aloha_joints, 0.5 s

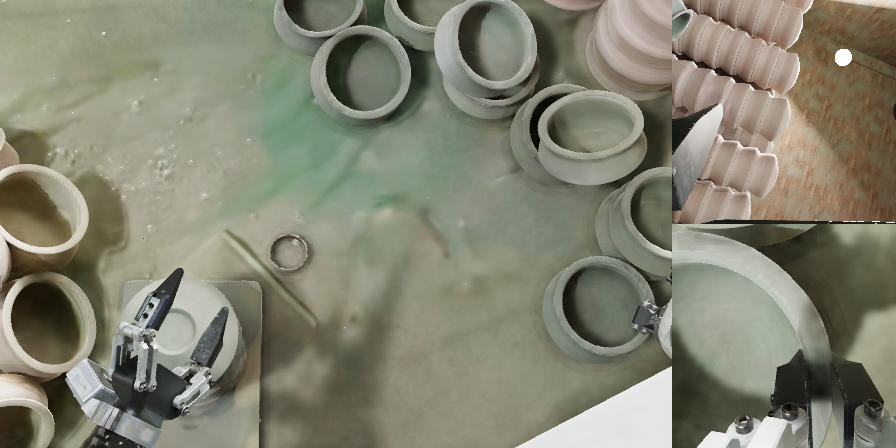R joints -92 23 -8 102 117 16 34, 145 -432 54, 20 -17 -96, -76 -64 -5, 12. L joints 98 -29 -16 -121 -142 20 19, 342 89 433, 64 -77 -3, 31 22 93, 91. Camera 120 56 1202, 28 -14 -95, -43 -90 0
[1.713, -0.508, -0.282, -2.109, -2.479, 0.342, 0.339, 0.90, -1.607, 0.394, -0.147, 1.784, 2.045, 0.275, 0.595, 0.11]

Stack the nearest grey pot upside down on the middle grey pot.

[1.713, -0.508, -0.282, -2.109, -2.479, 0.342, 0.339, 0.89, -1.620, 0.381, -0.154, 1.890, 2.023, 0.337, 0.669, 0.01]
